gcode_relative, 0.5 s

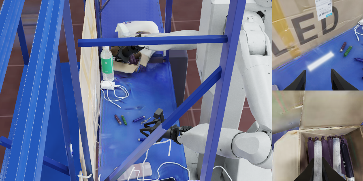R 512 -381 57, 56 -32 -76, -38 -92 11, 11. L 400 225 146, 82 -50 -29, -55 -82 -14, 37. Camera 503 1522 1564, -4 -74 -68, -100 5 0

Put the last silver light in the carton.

T1 G91 G1 X-0.1 Y0.1 Z0.0 A-0.5 B-0.2 C0.0 S26.0
T2 G91 G1 X0.0 Y0.0 Z0.0 A0.0 B0.0 C0.0 S37.5
